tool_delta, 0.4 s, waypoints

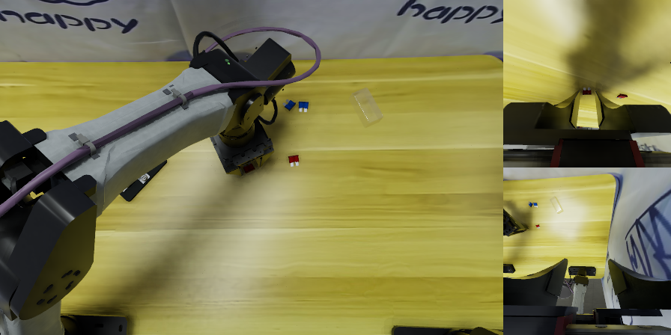R 365 317 120, -1 90 44, 100 1 -2, 87. L -13 616 153, 1 100 1, 91 -2 42, 32. Camera 629, -1 97 23, 100 1 0

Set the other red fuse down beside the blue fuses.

R500500500 L500498504501500500474
